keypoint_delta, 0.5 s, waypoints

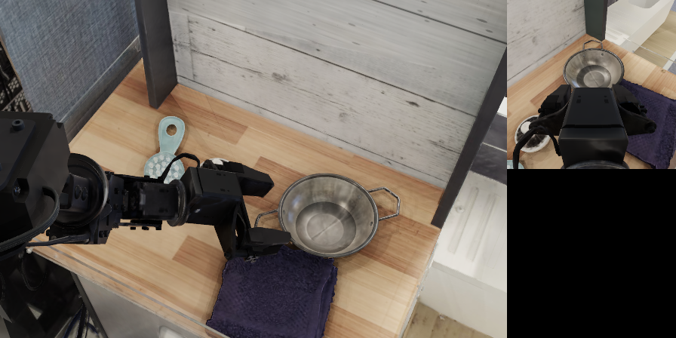R 12 520 320, 82 52 21, 24 2 -97, 51. Camera 572, 0 82 58, 100 0 0

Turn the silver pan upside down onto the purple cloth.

R502518501500502502500503493
